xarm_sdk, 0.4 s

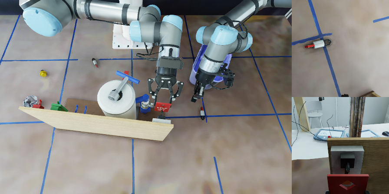R 616 121 241, 84 -13 -53, -16 -99 -1, 55. L 563 286 151, 40 -14 -91, 85 -30 43, 0. Camera 849 21 817, -42 6 -91, 5 100 4
right.set_servo_cartesian([616.5, 121.4, 241.4, -179.2, -57.9, -10.0])
right.set_gripper_position(530)
left.set_servo_cartesian([562.9, 285.8, 151.2, 154.8, 0.0, 70.5])
left.set_gripper_position(3)

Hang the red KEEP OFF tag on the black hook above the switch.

right.set_servo_cartesian([620.7, 120.7, 244.1, -179.2, -58.1, -10.1])
right.set_gripper_position(143)
left.set_servo_cartesian([563.0, 285.9, 151.2, 154.9, 0.1, 70.5])
left.set_gripper_position(0)
